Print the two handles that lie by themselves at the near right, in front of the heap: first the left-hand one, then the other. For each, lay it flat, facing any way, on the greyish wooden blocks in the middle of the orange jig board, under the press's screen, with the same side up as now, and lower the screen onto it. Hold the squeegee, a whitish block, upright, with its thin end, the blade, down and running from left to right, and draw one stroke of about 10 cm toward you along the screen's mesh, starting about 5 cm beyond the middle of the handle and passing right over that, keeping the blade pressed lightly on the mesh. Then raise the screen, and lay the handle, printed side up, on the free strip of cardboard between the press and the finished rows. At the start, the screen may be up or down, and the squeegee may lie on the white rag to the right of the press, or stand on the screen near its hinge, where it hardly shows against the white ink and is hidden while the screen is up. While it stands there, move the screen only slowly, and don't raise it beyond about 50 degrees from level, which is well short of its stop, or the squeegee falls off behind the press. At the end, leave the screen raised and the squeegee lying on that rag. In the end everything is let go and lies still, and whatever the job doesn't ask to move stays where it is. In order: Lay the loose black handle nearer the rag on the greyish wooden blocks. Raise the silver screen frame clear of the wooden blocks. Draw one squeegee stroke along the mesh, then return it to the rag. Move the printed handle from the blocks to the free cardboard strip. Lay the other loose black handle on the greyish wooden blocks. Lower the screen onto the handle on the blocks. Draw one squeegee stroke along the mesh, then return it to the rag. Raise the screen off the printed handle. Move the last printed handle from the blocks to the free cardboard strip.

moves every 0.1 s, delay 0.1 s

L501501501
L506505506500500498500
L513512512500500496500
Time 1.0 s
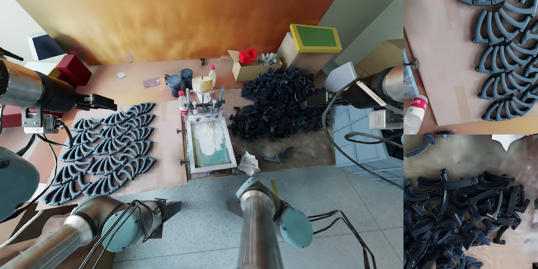C562 R599579316501588548400502498087 L417580314499588548400499500087

L521520520500500493500
L530529528500500491500
L539538534500500488500
L546547538500500486500
L553555540500500483500
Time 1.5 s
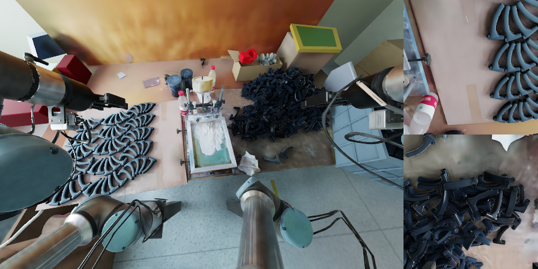C562 R599579316501588548400502498087 L425588322507588548400508500087

L558562540499500481500
L562568537499501479500
L565572532498501478500
L566575525497501477500
L566577517497502476500
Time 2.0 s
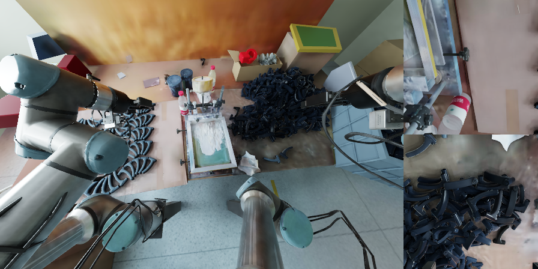C562 R599579316501588548400502498087 L441605332523585547403526500087

L564577507496502476500
L561576497495503476500
L558573487494503476500
L554568478494504476500
L549563469493504476500
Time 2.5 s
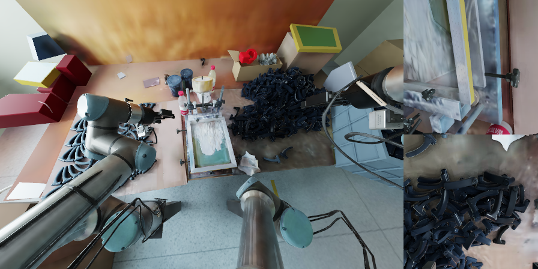C562 R599579316501588548400502498087 L460628334545579543413549500087

L543556461493504477500
L538549455493505478500
L533541451493505480500
L528534448493505481500
L523527448493505483500
